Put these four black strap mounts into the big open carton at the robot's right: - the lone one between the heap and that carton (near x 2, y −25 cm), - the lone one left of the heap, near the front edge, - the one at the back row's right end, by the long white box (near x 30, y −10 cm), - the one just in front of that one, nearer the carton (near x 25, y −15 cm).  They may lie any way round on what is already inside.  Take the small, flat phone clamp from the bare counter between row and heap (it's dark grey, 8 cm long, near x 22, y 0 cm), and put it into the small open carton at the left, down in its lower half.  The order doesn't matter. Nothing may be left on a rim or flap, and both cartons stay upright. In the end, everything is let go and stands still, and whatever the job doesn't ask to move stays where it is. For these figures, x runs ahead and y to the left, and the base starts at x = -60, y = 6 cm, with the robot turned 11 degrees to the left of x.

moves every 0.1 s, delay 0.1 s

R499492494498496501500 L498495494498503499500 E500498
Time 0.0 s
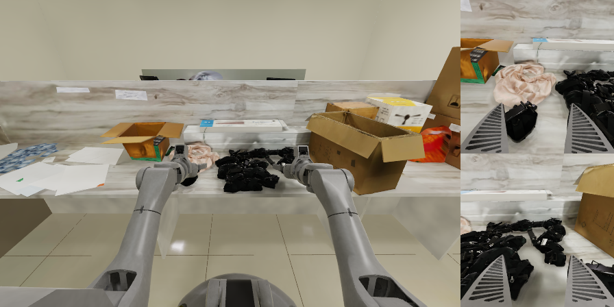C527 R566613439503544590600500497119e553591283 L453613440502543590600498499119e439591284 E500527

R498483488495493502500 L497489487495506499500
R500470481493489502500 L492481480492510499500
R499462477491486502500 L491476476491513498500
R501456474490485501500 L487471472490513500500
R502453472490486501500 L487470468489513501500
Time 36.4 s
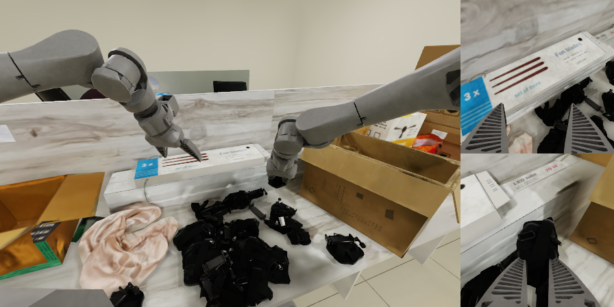C527 R549616412514582555594506467040e600512316 L458580396513583554597500477119e387505296 E500527

hold
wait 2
R503487494501498499490
R505475488502495499490
R511461482502491498490
R514452478503489498490e529463467
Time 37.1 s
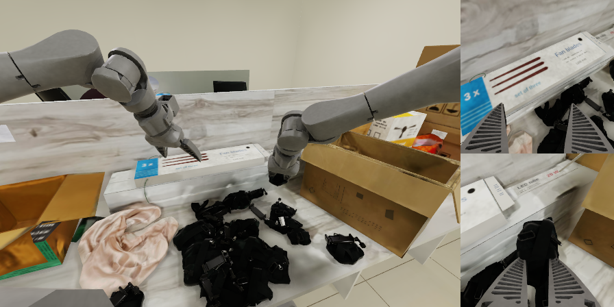C527 R549610408511582557596506472040e604507311 L458580396513583554597500477119e387505296 E500527

R514444477504489498490e529461460
R511439478504488498490
R512440479504488498490
R515443478504488499490
R523446482503487499490
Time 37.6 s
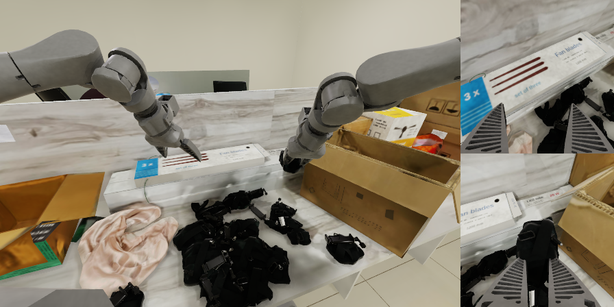C527 R556585395503579561600502492040e617494292 L458580396513583554597500477119e387505296 E500527

R530448486503487499490e525499449
R534459495502491500490e517503461
R533467503501493500490
R534477504500494500490
R524488501499496500490
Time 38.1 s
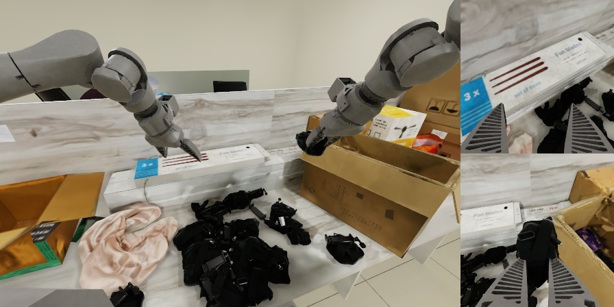C527 R570566390493578562599501510040e626494273 L458580396513583554597500477119e387505296 E500527

R525493504499497500490
R531496507498497499490
R538496509498497499490
R526498506
R525498506498498500490
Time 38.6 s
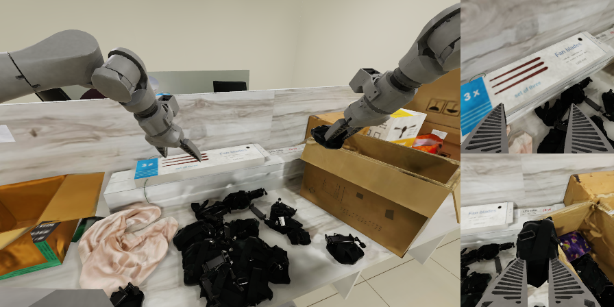C527 R584562392490580559599500516039e627496271 L458580396513583554597500477119e387505296 E500527

R530498508497496500490
R538500510497497499490
R525504506497498499490
R525504506498498499490
R531504509498496499490
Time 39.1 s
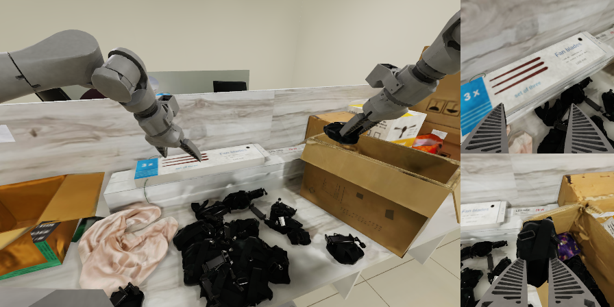C527 R597560396487582556598501521039e626496273 L458580396513583554597500477119e387505296 E500527

R537504511497496499490
R524505507497498499490
R522511508498497499490
R526516511498495499490
R532520514498494499490
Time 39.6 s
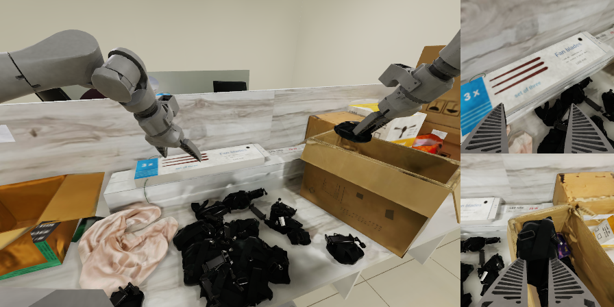C527 R611561401484583553596500528039e625495278 L458580396513583554597500477119e386505296 E500527

R522517508498496499490
R514524508499496500490
R512532511500494500490
R515541511500494499490
R510530506499496499490
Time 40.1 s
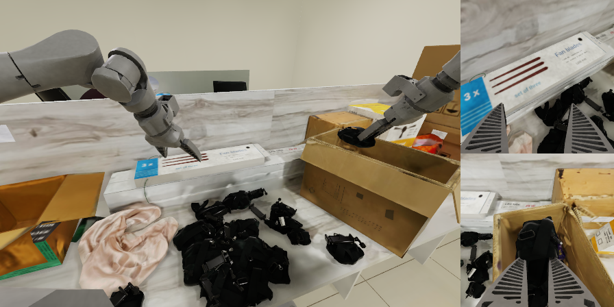C527 R620570407479583552593500536039e624498283 L458580396513583554597500477119e386505296 E500527

R505532504499496500490
R502537507501494500490
R502543508501493500490e501527509
R502532504500496500490e501521507
R502536501499497500490
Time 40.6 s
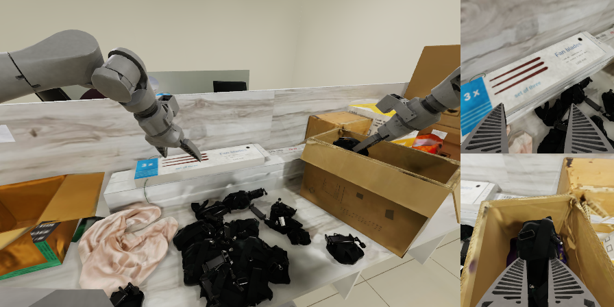C527 R621583412475581552590500544039e623506287 L458580396513583554597500477119e386505296 E500527

R502538503500496500490
R500538504500495500490
R500535502500496500490
R499530500
R498525499
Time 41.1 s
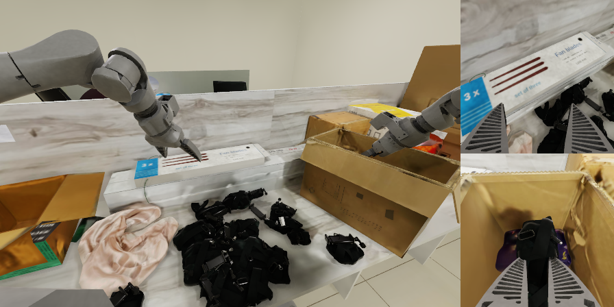C527 R622598414472581552587499549039e623514291 L458580396513583554597500477119e386505296 E500527

R499518500
R499515500
R499513500
R499511499
R499510499
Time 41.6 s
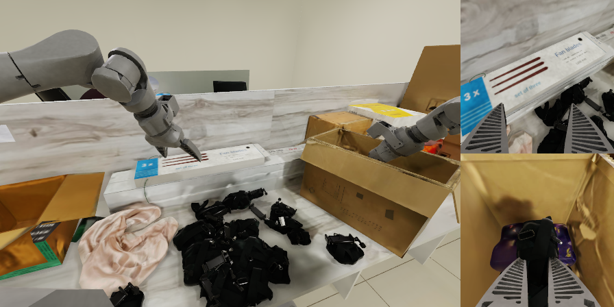C527 R622605414472581551587500549039e623517292 L458580396513583554597500477119e386505296 E500527

R499509500
R499510500
R499509500
R499507499500499500537
R499504499500499500537
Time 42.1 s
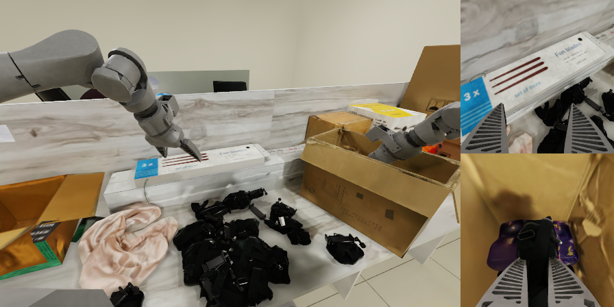C527 R622609414472581551587500549039e623519292 L458580396513583554597500477119e386505296 E500527

R499503499500499500533
R499503499500499500508
R499503498
R499503498
R499502498
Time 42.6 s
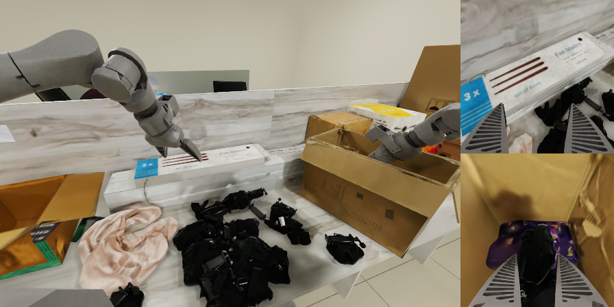C527 R622609414471581552587499549073e623519292 L458580396513583554597500477119e386505296 E500527

R500502499
hold
hold
hold
hold
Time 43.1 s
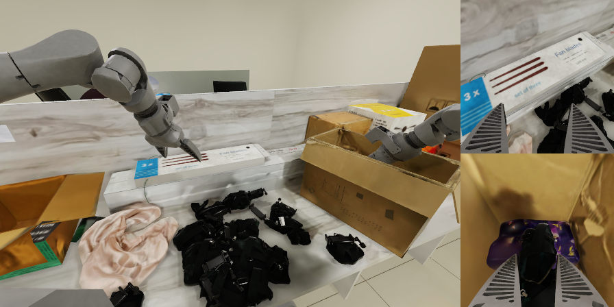C527 R622609414471581551587500550073e623518292 L458580396513583554597500477119e386505296 E500527

R500486500
R500472500
R500454498499502500500
R501445495498504499500
R499438494497505499500
R498436492496506499500
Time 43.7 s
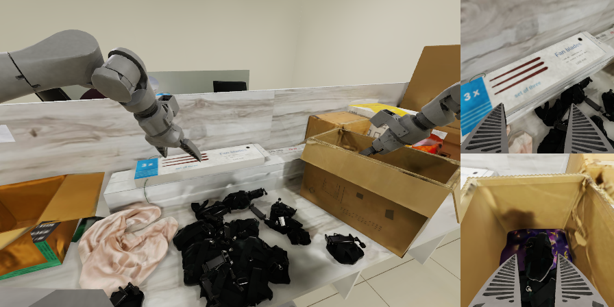C527 R621592413473582550588500547073e623511291 L458580396513583554597500477119e386505296 E500527

R495438487495506498500e495473498
R492441483495506498500e495475498
R482453472495504499540
R475461463496501498540
R474473465498498498530
